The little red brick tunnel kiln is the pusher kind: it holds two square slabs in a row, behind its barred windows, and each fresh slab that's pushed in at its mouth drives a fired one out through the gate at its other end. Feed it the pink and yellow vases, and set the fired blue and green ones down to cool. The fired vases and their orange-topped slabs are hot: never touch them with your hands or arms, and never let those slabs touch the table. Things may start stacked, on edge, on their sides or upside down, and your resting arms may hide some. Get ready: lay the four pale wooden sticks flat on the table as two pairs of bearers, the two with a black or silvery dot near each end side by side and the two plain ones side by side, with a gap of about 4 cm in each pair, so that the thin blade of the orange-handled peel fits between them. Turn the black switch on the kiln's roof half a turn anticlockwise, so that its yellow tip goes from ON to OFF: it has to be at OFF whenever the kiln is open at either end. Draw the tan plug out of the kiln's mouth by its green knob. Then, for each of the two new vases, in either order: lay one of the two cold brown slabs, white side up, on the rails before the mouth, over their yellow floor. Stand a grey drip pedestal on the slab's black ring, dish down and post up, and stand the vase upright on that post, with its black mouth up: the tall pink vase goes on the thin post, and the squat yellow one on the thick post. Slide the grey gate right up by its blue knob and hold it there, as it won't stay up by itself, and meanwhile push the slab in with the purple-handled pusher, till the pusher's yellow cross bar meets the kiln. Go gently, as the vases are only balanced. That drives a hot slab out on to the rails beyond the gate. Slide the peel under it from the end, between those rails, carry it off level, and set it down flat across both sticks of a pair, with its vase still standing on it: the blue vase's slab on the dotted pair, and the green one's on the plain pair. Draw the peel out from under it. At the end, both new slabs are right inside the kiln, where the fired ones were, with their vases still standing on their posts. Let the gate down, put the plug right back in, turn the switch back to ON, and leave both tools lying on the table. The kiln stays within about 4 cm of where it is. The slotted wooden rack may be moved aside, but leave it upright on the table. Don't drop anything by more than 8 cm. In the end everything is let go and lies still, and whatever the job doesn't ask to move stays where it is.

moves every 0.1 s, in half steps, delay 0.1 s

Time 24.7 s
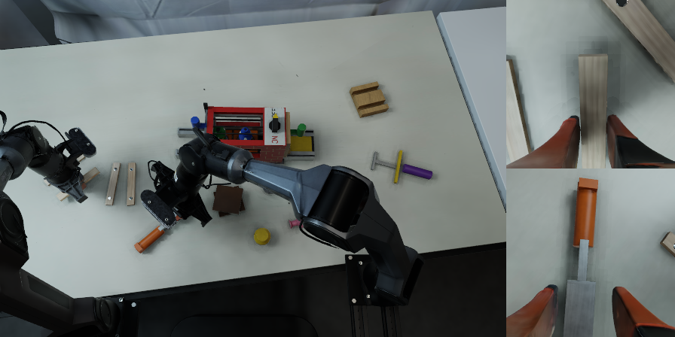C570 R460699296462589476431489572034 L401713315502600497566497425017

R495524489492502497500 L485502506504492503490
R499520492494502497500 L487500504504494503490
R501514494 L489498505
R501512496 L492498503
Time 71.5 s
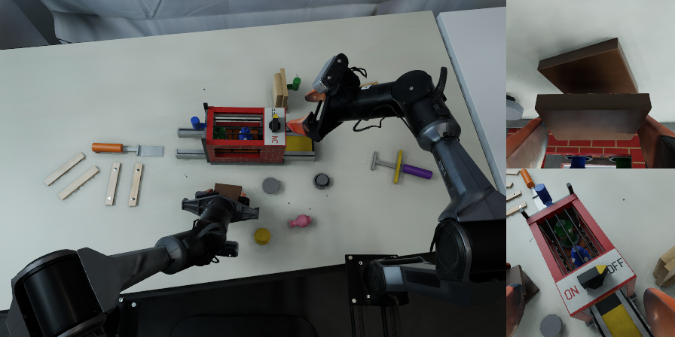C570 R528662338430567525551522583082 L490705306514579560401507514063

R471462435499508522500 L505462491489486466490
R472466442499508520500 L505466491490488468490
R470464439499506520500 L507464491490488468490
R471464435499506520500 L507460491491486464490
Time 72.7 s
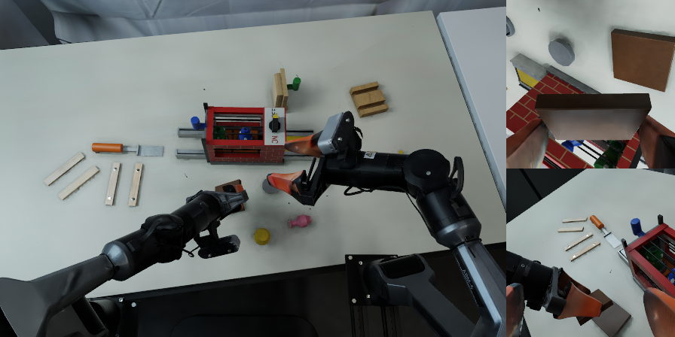C570 R515647305413543525543539581082 L491691303540575553416553489063

R473470432495492523500 L512456490489488460490
R476474440495494520500 L509460491491490464490
R476474438491490521500 L512454490489488460490
R475474434489488521500 L512448490490486456490
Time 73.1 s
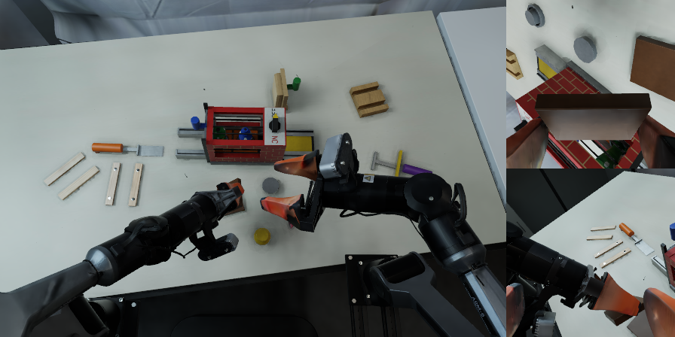C570 R511643294408534520534545582082 L492687301549570552427565481063

R483482451492492517500 L512440488487486450490
R489488474495496509500 L512438488487486446490
R497494495 L512438486487488446490
R498496502 L512436484489490446490
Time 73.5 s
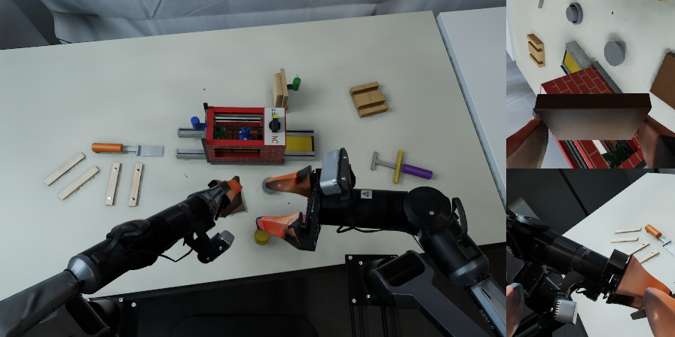C570 R509641286405529513527551582082 L493680300560560553446579471063

R498496502 L512434486488488444490
R500494502 L512434486488488444490
R500496502 L510432487488490444490
L510432487488490444490
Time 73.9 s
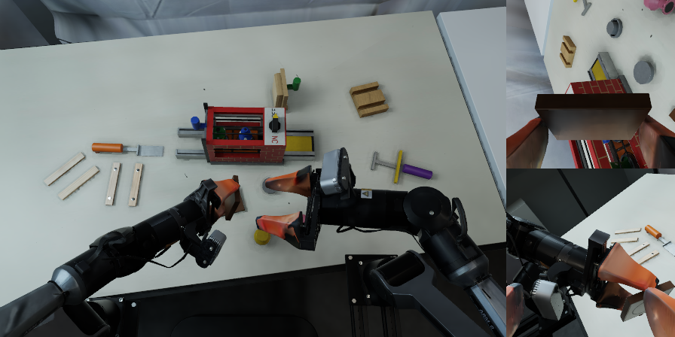C570 R509641287405528514527551582082 L494673297570547553470588462063

L510430485488492444490
L510430485490492442490
L508428483490494442490
L508428483490494442490
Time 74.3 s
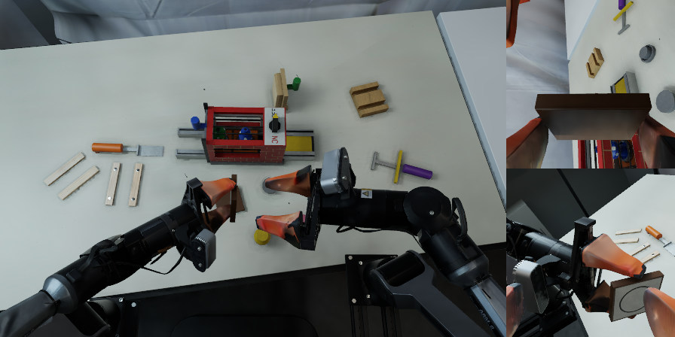C570 R509640287405528514527551581082 L495665295578531554496589454063

L506426483488496442490
L507428481490498444490
L506440485492500456490
L506446487493500461490
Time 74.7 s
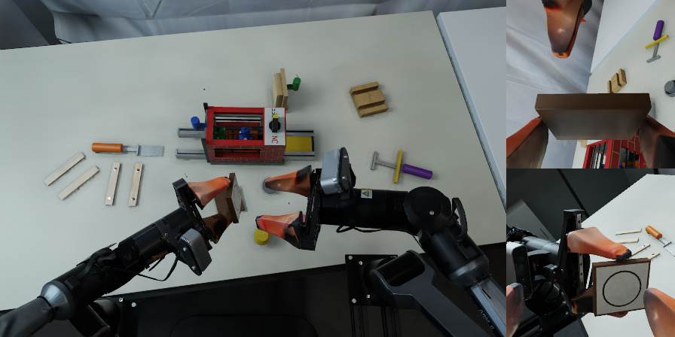C570 R509640287405528514527551581082 L496658293582514556520583449063

L504450486495500463490
L504452486495502465490
L501458490496502469490
L503462490496502473490
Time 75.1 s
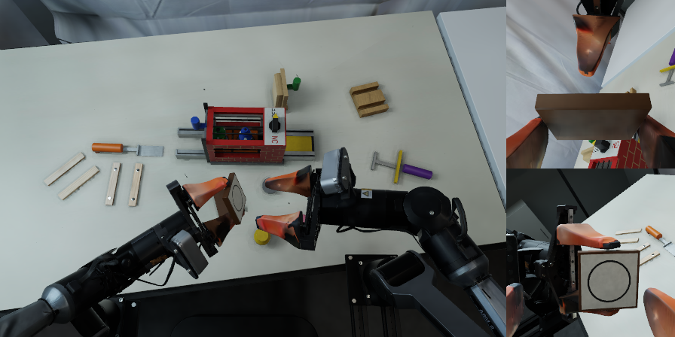C570 R509640287405528514527551581082 L497653291583503556533577446063

L503466490494502473490
L503468490494502473490
L503468490494502473490
L501474492497500479490
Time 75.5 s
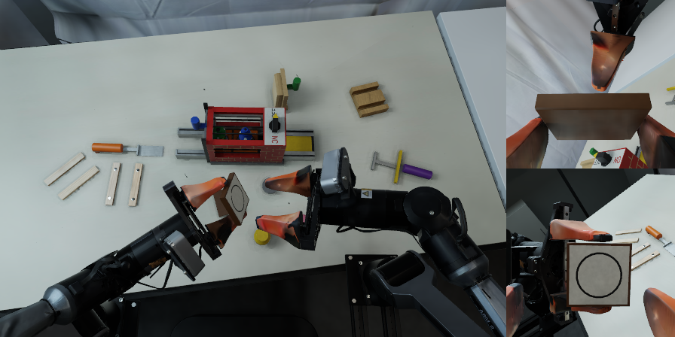C570 R509640287405528514527551581082 L497649290583495555541572444063

L501480496498500486490
L500484498499500490490
L500488498499500494490
L500488498501502494490
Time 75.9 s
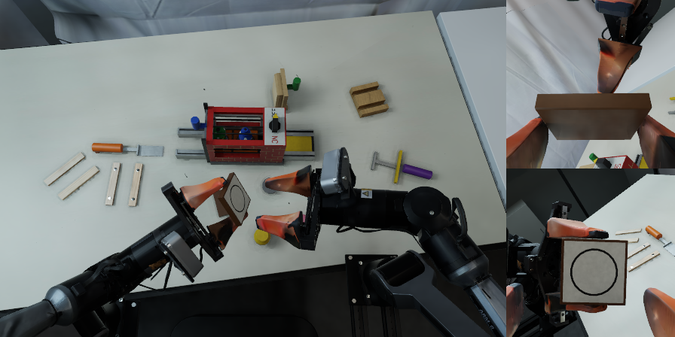C570 R509640287405528514527551581082 L497648290583492556545569443063

L500488498501502494490
L500488498501500494490
L502490498
L500494500
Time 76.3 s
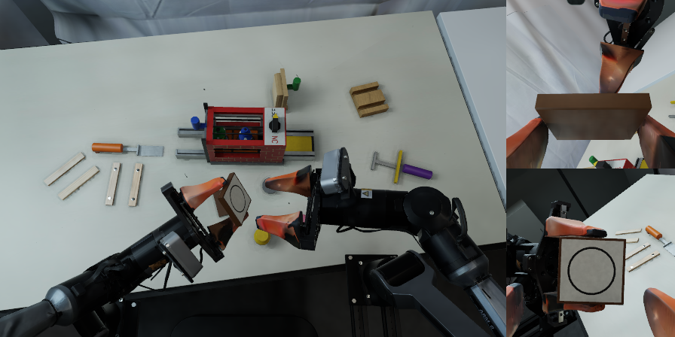C570 R509640287405528514527551581082 L497647289583491556546568443063

L500496500
L500496500
hold
hold
R479508503
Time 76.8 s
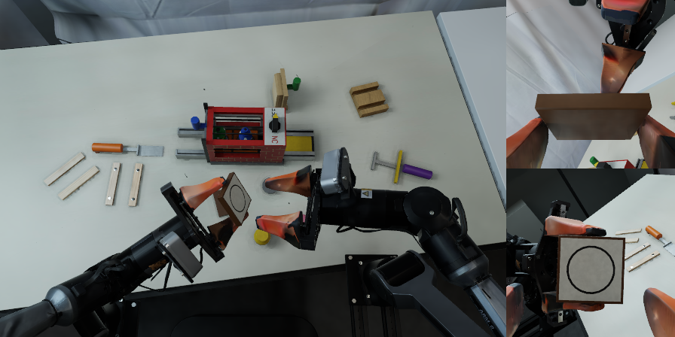C570 R509640287405528514527551581082 L497647289582490556547568443063

R465514507
R464514509
R468518514
R470518512
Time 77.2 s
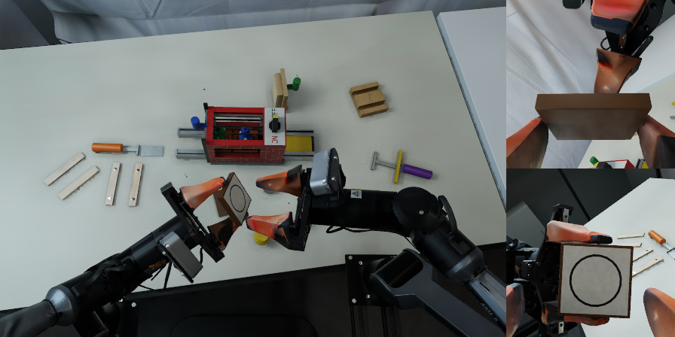C570 R504640287405526514526550582082 L497647289582490556547568443063

R473516508
R477514507
R479512507
R481510507
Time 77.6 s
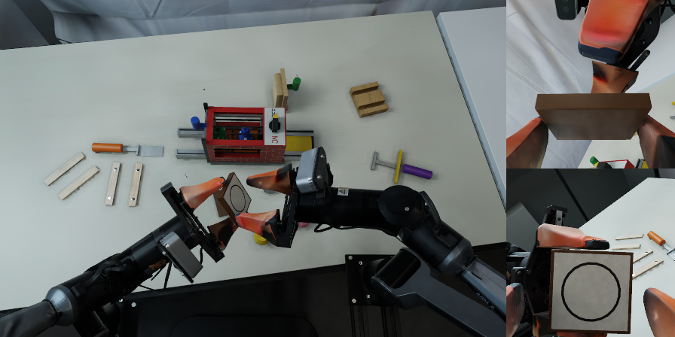C570 R500642288405527515527551582082 L497647289582490556547568443063

R479510505
R479508505
R483506504
R489506505
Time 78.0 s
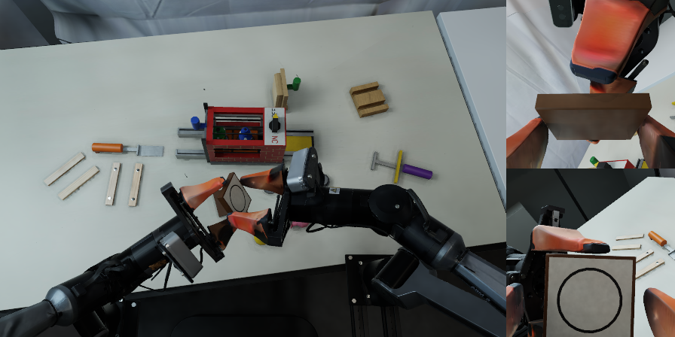C570 R497643289405527515527551582082 L497647289582490556547568443063

R495504503
R496504501
R496504501
R496504501
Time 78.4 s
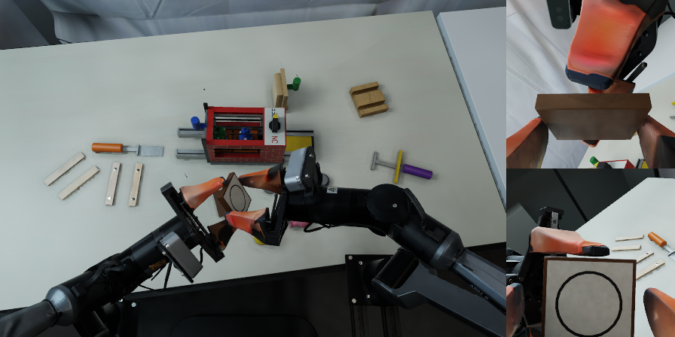C570 R497643289405527515527551582082 L497647289582490556547568443063

R498504502
hold
hold
hold
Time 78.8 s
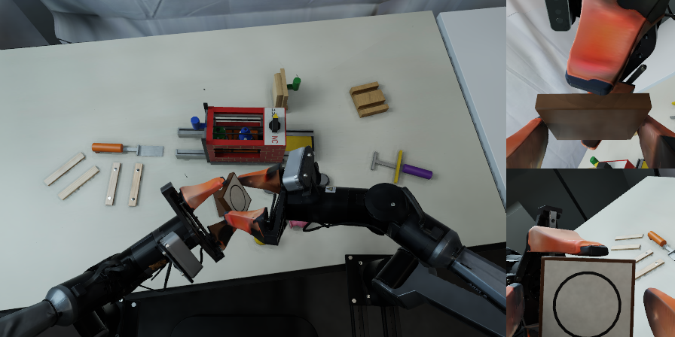C570 R497644289405527515528551582082 L497647289582490556547568443063

hold
R498504498
R499508494
R499508496
R500510498
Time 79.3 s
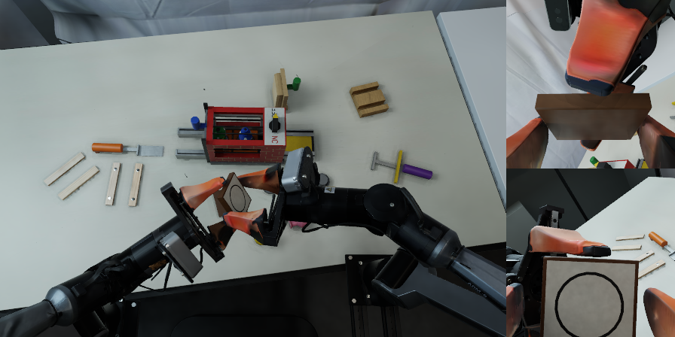C570 R496644289405527515527550582082 L497647289582490556547568443063

R502512498
R502512498
R502512498
R504512499
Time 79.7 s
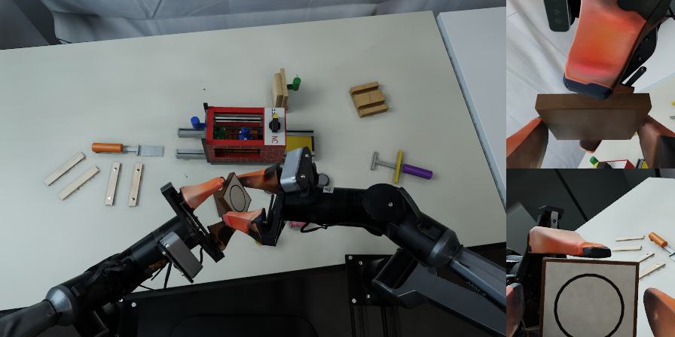C570 R496644289405527515527550582082 L497647289582490556547568443063

R502510498
R502506498
hold
hold
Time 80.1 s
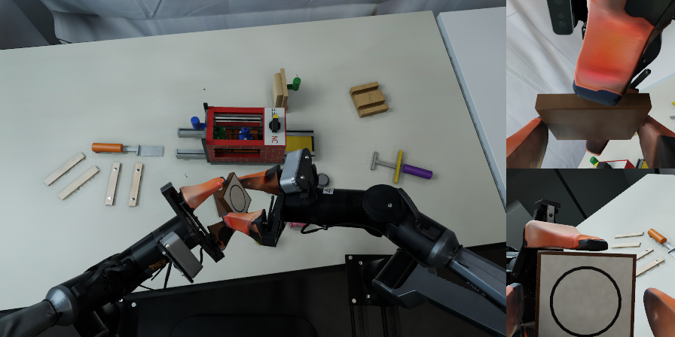C570 R496645289405528515528551582082 L497647289582490556547568443063

hold
hold
R500500500500498500471
R500500500500498500471
R500498498500498500484
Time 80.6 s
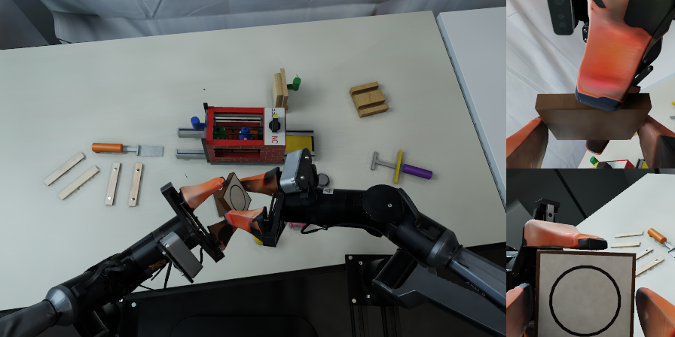C570 R496645289405528515528551582067 L497647289582490556546568443063

R500500500500500500491
R500500500500500500491
R500500500500500500491
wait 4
L500500500500502500515
L500500500500500500515
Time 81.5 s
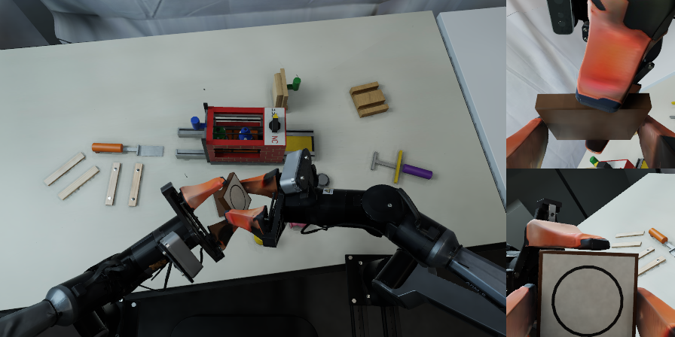C570 R496645288405528514527551582064 L498647289582490556546568443065

L500500498500500500510
hold
L500504502
L500504502
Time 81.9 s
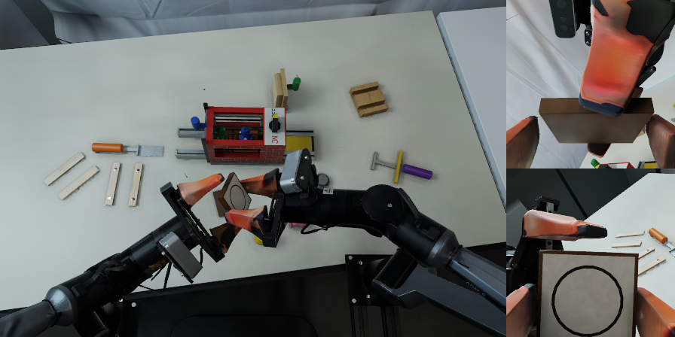C570 R496645288405528514527551582064 L498646289583489555547568443077

L483508490
L465512479
L458522472493500507500
L461536472484502512500
L477544479476502515500
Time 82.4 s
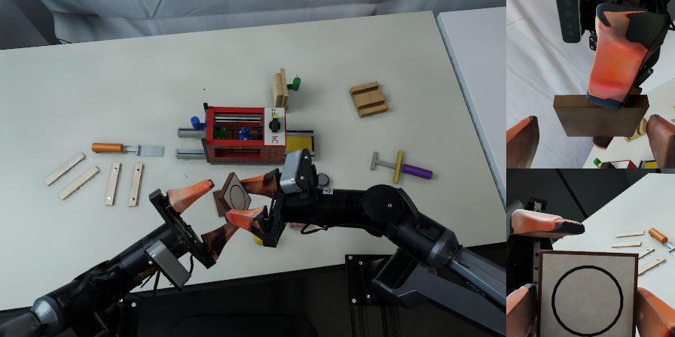C570 R496645288405528514527551582064 L493645286583489555547568443077

L492550485469502518500
R527508494510502499490 L505556493465502521500
R555516485521504497490 L517556496460500523500
R575522484533508495490 L520546499463500521500
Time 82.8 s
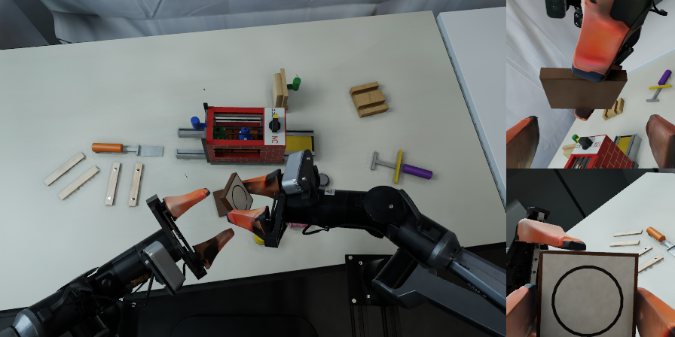C570 R498647288405528516529550582064 L491652283583505555541562433077

R581526485540510491490 L520542499465500519500
R562520491533508493490 L514534502472498514500
R559524498534512491490 L516538500471498516500
R564526505538516489490 L518542501471498520500
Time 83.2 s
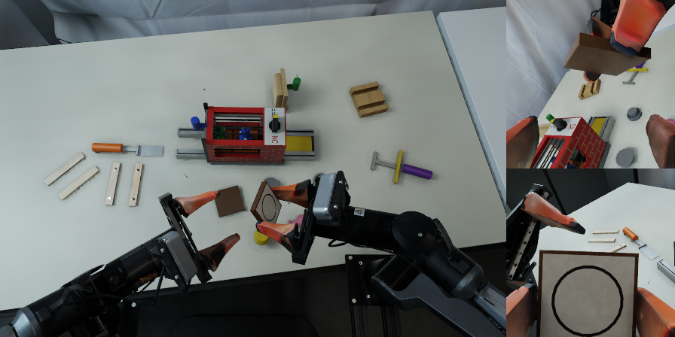C570 R510651286408529526535534587064 L494656283582520554537554424077

R569534512542522486490 L520548501464496523500
R568536518543524482490 L518554501462494527500
R567536528541528480490 L518554501464492527500
R564534531537530479490 L516554500466492529500
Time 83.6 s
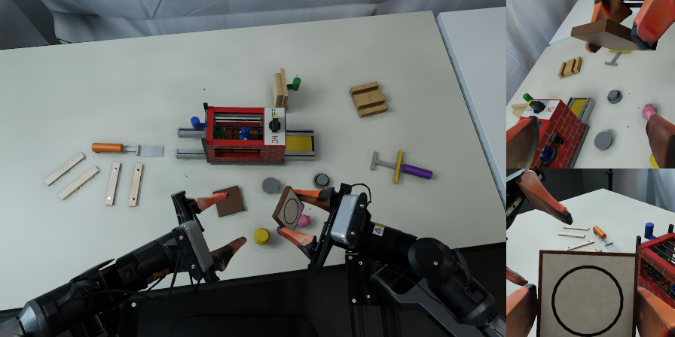C570 R520658287413529540545511589064 L497661283578538550533544416077

R561538537530530474490 L516552500466492529500
R561542541525530469490 L516552498466490528500
R554546546509526463490 L514552498464490527500
R548550547498520459490 L514552498464488527500
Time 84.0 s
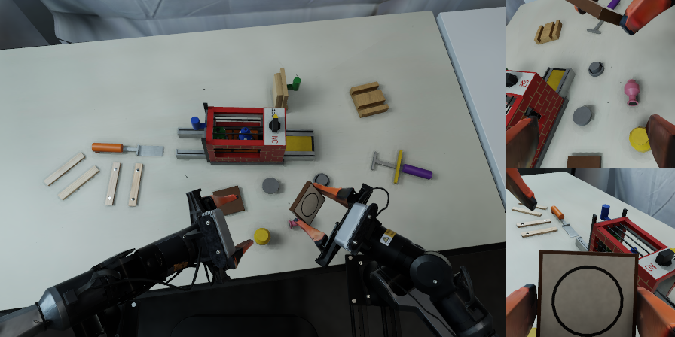C570 R530665292425535557557489581064 L500668284569557545531533411077

R538548546483510461490 L513552496466488529500
R531540549474502466490 L513552496467490532500
R522530547472492470490 L511552495469488532500
R514526546471486476490 L511550495469488532500
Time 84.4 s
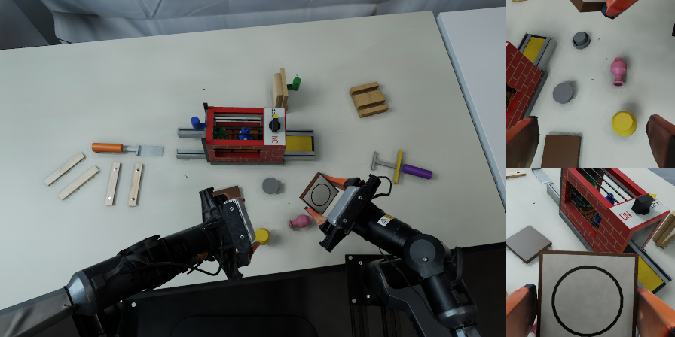C570 R538675300440558556560486579064 L503674284556574537533521408077

R513528552471484476490 L509550495470486530500
R512534556471480474490 L509550495471486532500
R510538560474476472490 L509552495471486532500
R505540563476472472490 L507550495471486532500
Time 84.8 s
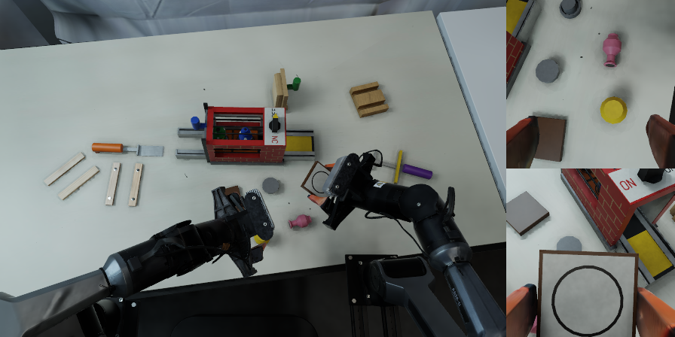C570 R540681308445575538552494585064 L506681284542586529536513408077

R502542569479466475490 L507550493471486532500
R498544572483464475490 L507548493471486532500
R497530550490472482490 L501538492479488523500
R493528551494472485490 L499536492481490524500
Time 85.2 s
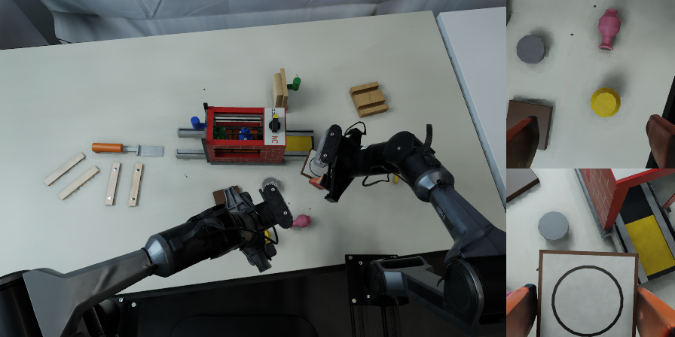C570 R541689319452586518537501593064 L508687284526595518541506409077

R488532559496468483490 L501538492480488525500
R488528555498470486490 L501534494483490522500
R486528559500470486490 L499536492483490522500
R484528558502470486490 L499536492483490522500
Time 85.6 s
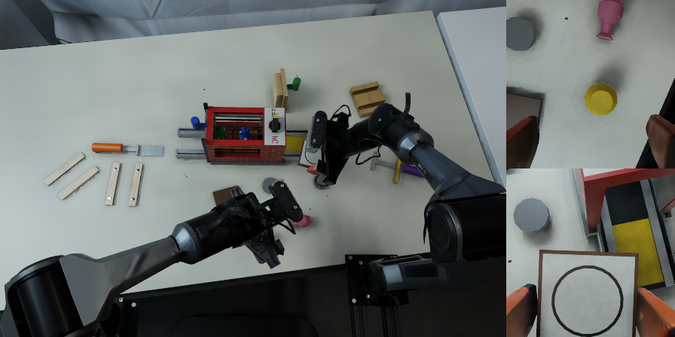C570 R540695328458590508523503597064 L510691283515598511546503411077

R482526558504472488490 L499534494483492522500
R484518544503478490490 L497528494487494518500
R485516534503482492490 L495528493490494515500
R486516526505486495490 L495528495490494513500
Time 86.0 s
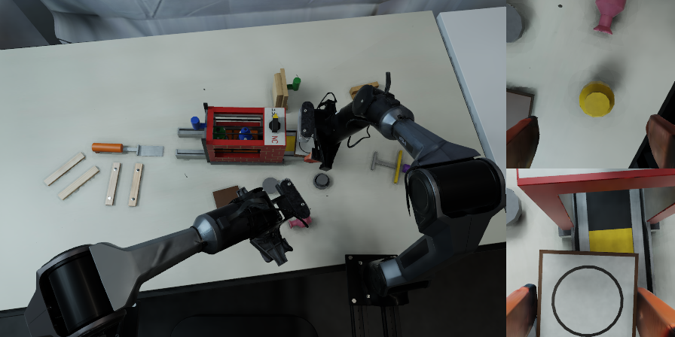C570 R538700336463593503511502599064 L511695283507600505549501413077

R488516525505488497490 L495528495492496511500
R489514523505490497490 L493526495492496511500
R490510525506492497490 L493522495493496509500
R491508523508492499490 L493520495493496509500
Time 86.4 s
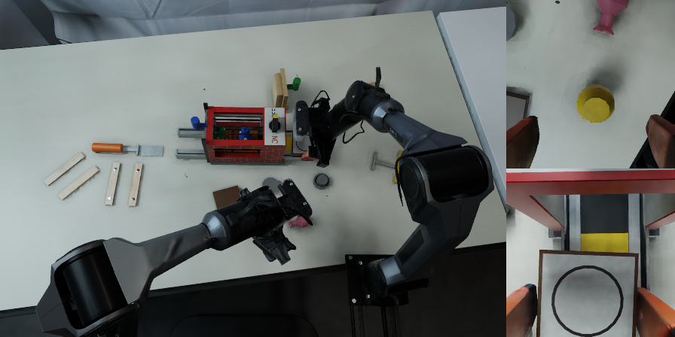C570 R537704338465594500506502600064 L512698283504600503550500414077

R491508523508492499490 L493520495495496509500
R490508525508492499490 L493520495495496509500
R490506525506494499490 L493518495495498507500
R491500519506496499490 L491514495495498507500
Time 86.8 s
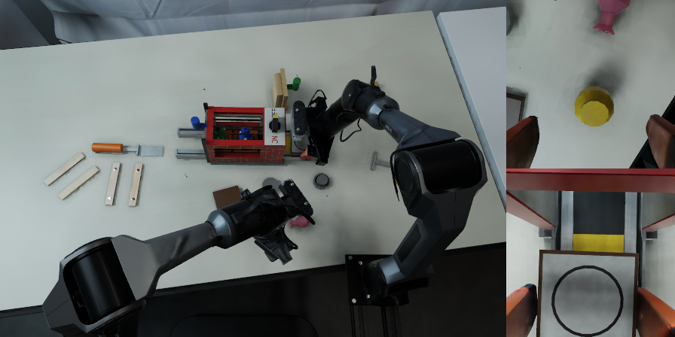C570 R536706340465594500503502600064 L512700283502600501552500414077

R492496515506496499490 L490512497497498508500
R494496511506498499490 L490510497497498506500
R494496511506498499490 L491510495497498506500
R494496511506498499490 L490510497497500506500
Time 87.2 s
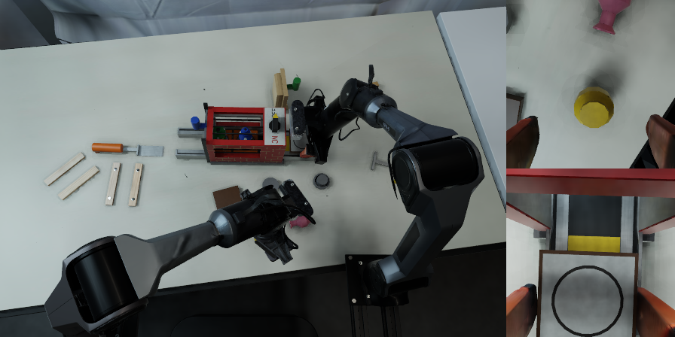C570 R536706341466594500502501600064 L512701283502600501552500415077

R494496511 L490508497497500506500
R497496510 L492506497
R497496508 L496502497
R499498504
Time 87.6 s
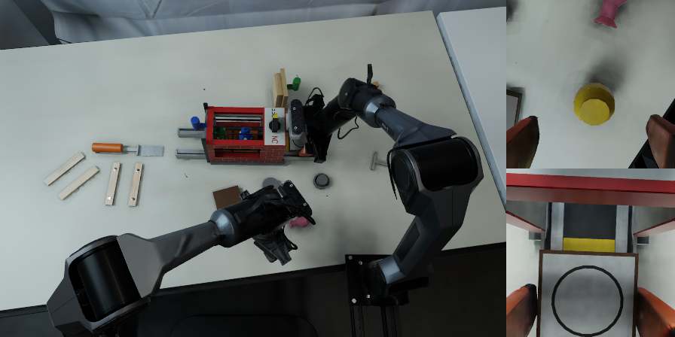C570 R535706342466594501501499600064 L511702283499600500552500415077

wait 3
R500504498
R499510496
R499514496498502500490
R499518494
R499520492
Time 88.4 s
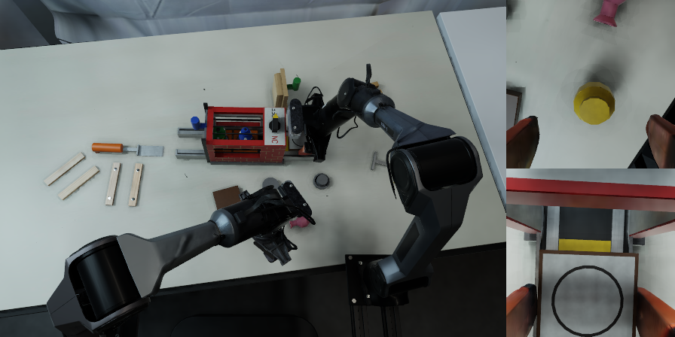C570 R535707343466594502501498600064 L511702283499600499552500415077

R499516490
R499512490
R499508490
R499508490
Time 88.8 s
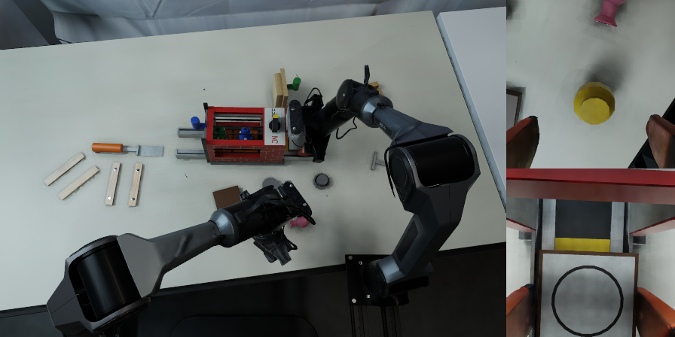C570 R535708343467594502502498600064 L511702283499600499552500415077

R499508490
R499508490
R499506490
R499504494
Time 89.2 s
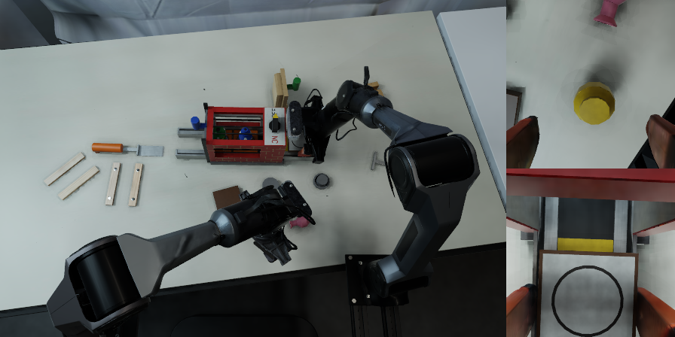C570 R535709342466594502502499600064 L511702283499600499552500415077

hold
hold
hold
hold
R500500500500500500514
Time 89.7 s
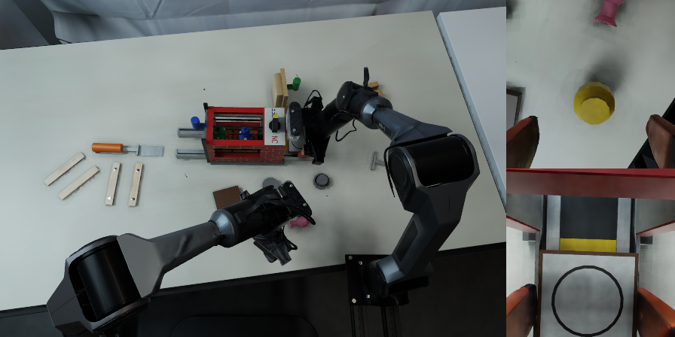C570 R535709342466594502502499600064 L511702283499600499552500415077

R500500500500500500511
R500500500500500500506
hold
hold
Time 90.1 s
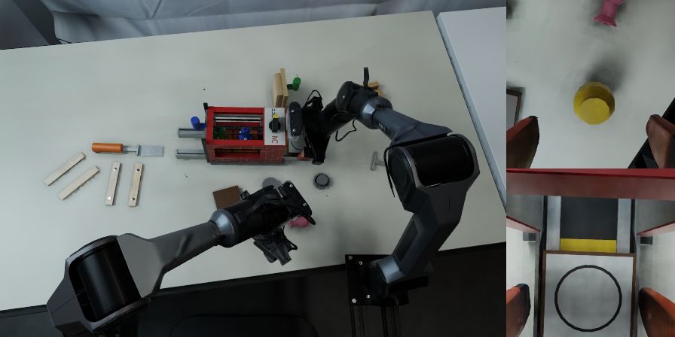C570 R535709342466594501502499600074 L511702283499600499552500415077

hold
R512474498
R523448497
R534436474500512502500
R544434458500524502500
R540450457500526502500
R540470445498532502500
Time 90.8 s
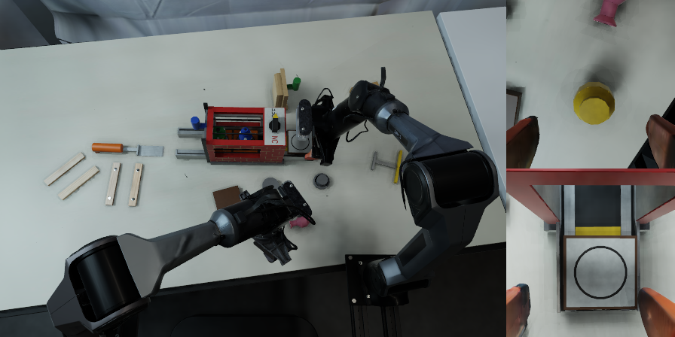C570 R539701338465594504508498600074 L511702283499600499552500415077

R543482435499538504500
R538488449502534502500
R535494454504534503500
R534498460504532503500
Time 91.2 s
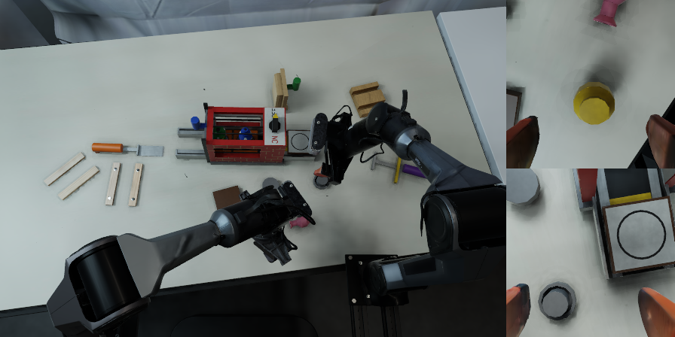C570 R545698327465594508524501597074 L511702283499600499552500415077

R532502460503532505500
R526500471501526504500
R519506480504522503500
R514510488504518503500
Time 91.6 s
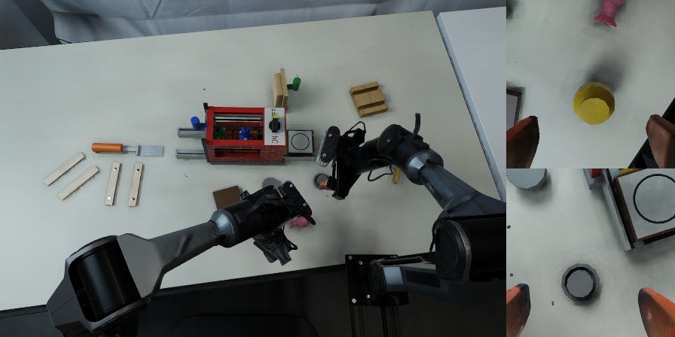C570 R549700320466593513537501593074 L511702283499600499552500415077

R511512491504516501500
R509510495502512500500
R508508497504510501500
R507508495504510501500
